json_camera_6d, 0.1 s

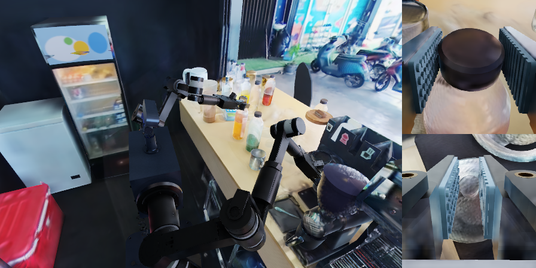R 519 210 877, 70 63 34, -13 58 -81, 13. L 237 -163 1134, 77 -2 63, 56 48 -67, 37. Base. Camera 753, 0 -81 -58
{"right": {"position": [0.519, 0.210, 0.877], "rotation": [0.704, -0.518, -0.487, -0.131, 0.578, -0.805], "gripper": 0.013}, "left": {"position": [0.237, -0.163, 1.134], "rotation": [0.291, -0.876, -0.385, 0.564, 0.482, -0.671], "gripper": 0.037}, "base": [0.000, 0.000, 0.000]}

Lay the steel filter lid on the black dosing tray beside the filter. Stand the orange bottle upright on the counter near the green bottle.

{"right": {"position": [0.519, 0.210, 0.877], "rotation": [0.703, -0.516, -0.489, -0.135, 0.579, -0.804], "gripper": 0.031}, "left": {"position": [0.237, -0.163, 1.134], "rotation": [0.291, -0.875, -0.386, 0.563, 0.483, -0.671], "gripper": 0.061}, "base": [0.000, 0.000, 0.000]}
